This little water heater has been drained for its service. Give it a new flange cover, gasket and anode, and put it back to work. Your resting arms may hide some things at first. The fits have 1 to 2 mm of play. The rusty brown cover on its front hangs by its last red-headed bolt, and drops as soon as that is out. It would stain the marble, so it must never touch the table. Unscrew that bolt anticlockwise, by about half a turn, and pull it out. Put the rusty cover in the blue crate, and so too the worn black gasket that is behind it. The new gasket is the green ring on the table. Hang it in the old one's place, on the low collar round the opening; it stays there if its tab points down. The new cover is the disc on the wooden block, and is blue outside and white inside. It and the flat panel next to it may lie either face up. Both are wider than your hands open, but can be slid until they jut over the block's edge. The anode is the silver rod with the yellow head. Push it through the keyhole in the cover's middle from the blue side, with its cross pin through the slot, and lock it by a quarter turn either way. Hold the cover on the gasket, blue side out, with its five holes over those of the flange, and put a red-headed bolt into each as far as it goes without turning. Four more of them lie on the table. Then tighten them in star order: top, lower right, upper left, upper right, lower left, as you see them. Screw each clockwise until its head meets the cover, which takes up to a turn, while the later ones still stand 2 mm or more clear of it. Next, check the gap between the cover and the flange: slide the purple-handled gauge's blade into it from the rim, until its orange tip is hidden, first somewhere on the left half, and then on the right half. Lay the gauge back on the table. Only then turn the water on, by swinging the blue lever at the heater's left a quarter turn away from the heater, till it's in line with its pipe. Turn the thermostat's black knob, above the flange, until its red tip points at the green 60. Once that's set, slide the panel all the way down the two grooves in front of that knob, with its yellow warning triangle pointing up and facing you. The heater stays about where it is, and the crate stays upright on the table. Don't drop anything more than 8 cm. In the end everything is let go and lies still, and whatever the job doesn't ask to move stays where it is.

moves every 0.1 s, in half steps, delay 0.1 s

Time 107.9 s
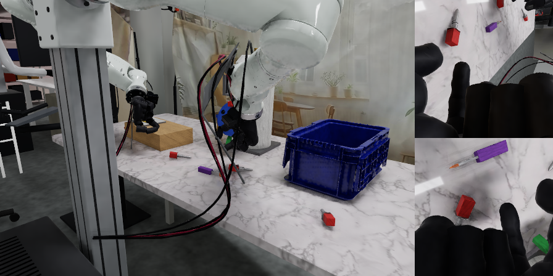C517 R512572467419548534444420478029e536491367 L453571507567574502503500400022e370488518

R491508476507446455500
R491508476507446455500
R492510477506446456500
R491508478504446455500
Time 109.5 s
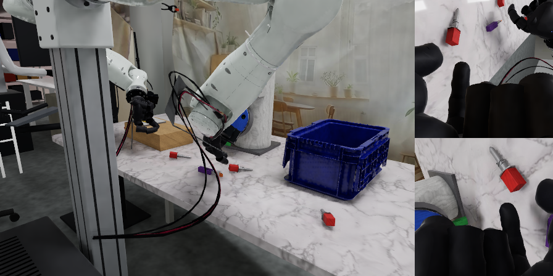C517 R513581455536593502503501400029e540479379 L453570507567574502502500400022e373483520

R505514487502472473500
R504508493499494493500
hold
hold
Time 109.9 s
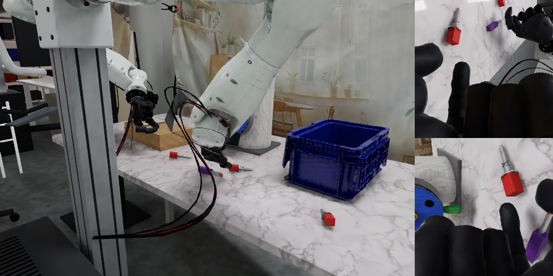C517 R514583453550586510519500402029e540479384 L453571507567574502503500400022e374483520

hold
hold
R506502521 L513514485500498500500
R516506540501504499500 L527528470500496500500
R515508543 L531536457499496501500
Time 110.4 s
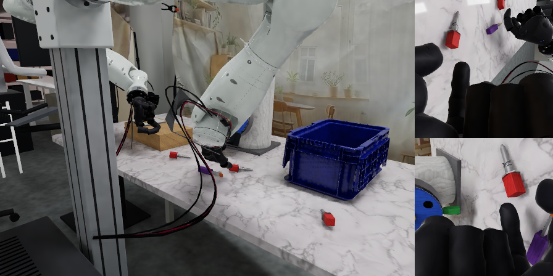C517 R515583456550586509519500402029e540479385 L455572506568573503504501400022e375484520

R510514531 L530536456499496501500
R509522519 L530538456499496501505
R508528512 L528538457499496501505
R507534504 L527536461499496501500
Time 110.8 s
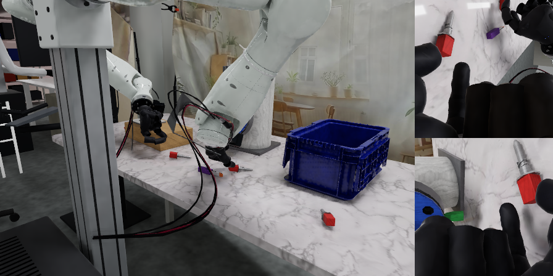C517 R518586462551585510518500402029e539481389 L462579498568573505508500400024e380488520

R504530502 L522532468499496501500
R501520499 L513524479
R499508499500502500469 L506524489
R497502500500502500469 L506526495
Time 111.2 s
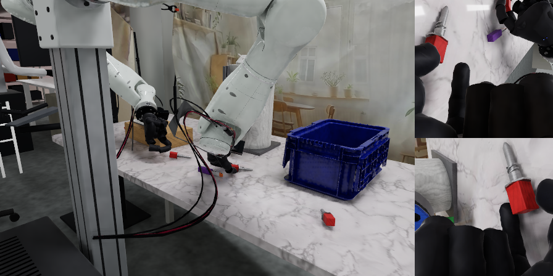C517 R519591462551585509518500402022e538485390 L466584493568573506510499401025e384492519

R496502501500500500490 L506524495
R496502501500500500490 L503518494501498501500
R497500500500500500490 L501516499
L499516499
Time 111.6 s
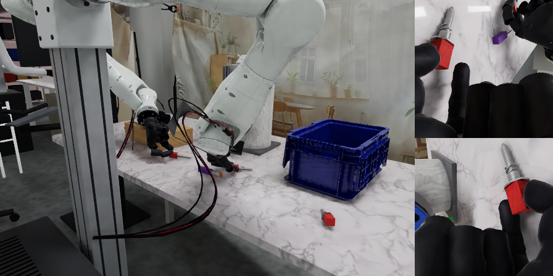C517 R519591462552585509517500401015e537485390 L468587492567574507511500401025e386494518

L500518500
L500518500
L500516500
L499510499499500501473
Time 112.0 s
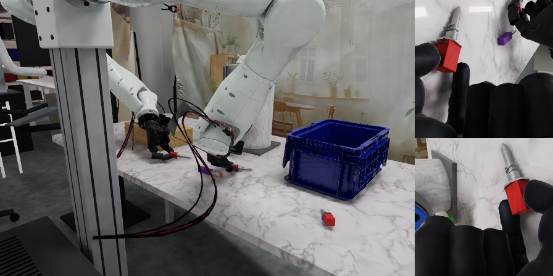C517 R519591462552585509517500401015e537485391 L468590492567574508511500401025e388495518

L499504499499500501473
L499502499500500500489
L499500499500500500489
L497500500500502500489
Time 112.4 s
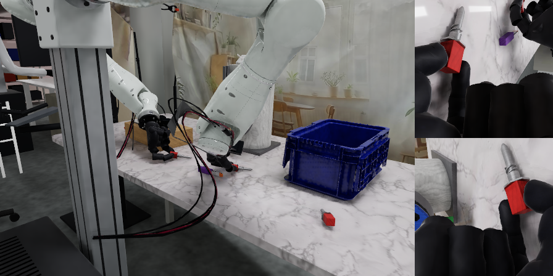C517 R519591462552585509517500401015e537485391 L468591492567574507511500401016e388496517

hold
hold
hold
hold
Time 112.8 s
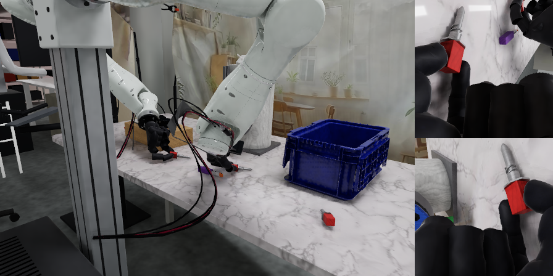C517 R519591462552585509517500401015e538485390 L468591492567574507511500401016e388496518

R500486500 L501478499
R500470500 L503454500500498500490
R501462501 L520444504493484498490
R501462501 L535448503486472497490
R501476501 L555452498476460495490
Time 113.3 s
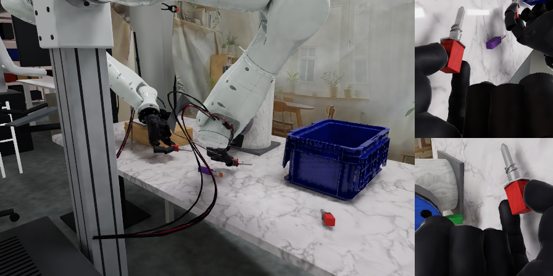C517 R519586462551585509517500401015e539482389 L471583492567574509518496402015e385493519

R500490500 L567454495469450496490
L571456494466446496490
L570456493466446496490
L568454491468448495490
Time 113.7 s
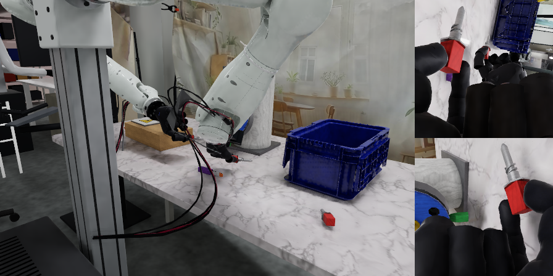C517 R519584462551585509517500401015e539480388 L485574492564575517551475418015e382495518

L570454490468448495490
L571454488466448496490
L574452486466448496490
L544468486480470496490e503528486
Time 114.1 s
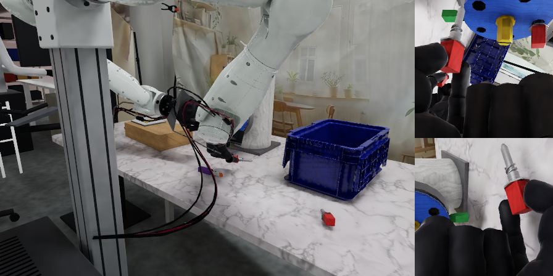C517 R519584462552585509517500401015e539480388 L499565492558578524577458451015e382499516

L515486486494494497490e496518490
hold
hold
hold
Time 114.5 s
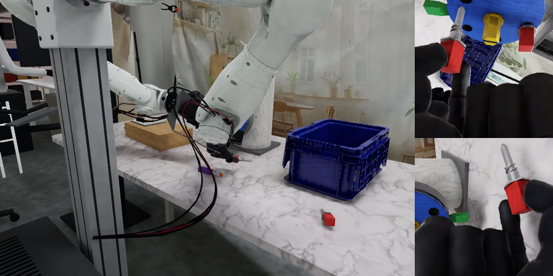C517 R519584462552585509517500401015e539480388 L503562489557578524579454460015e382502514

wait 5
L503502506
L507504510
L507504510
L508502506
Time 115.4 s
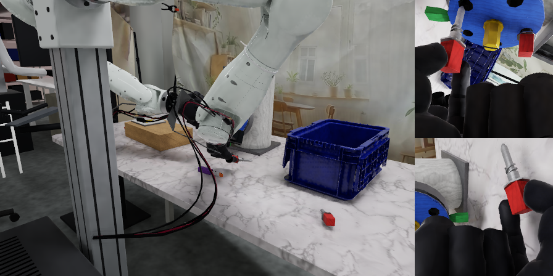C517 R519584462552585509517500401015e539480388 L503563491557578525580455460015e382502514

L510502507
L511502506
L512502508
L512502508
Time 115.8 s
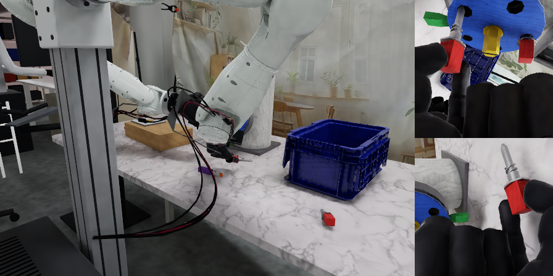C517 R519584462552585509517500401015e539480388 L505564493557578525580455460015e384503514

L510502507
L510502507
L511504509
L511504509
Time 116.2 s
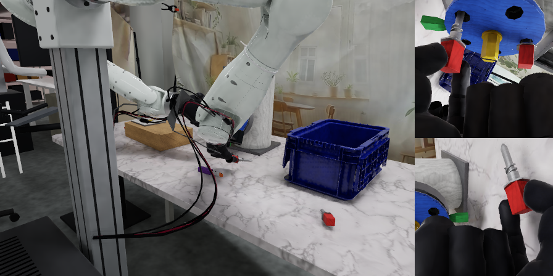C517 R519584462552585509517500401015e539480388 L506564494557578524579454459015e385503514

L510504510
L508506512
L507506510
L508506512
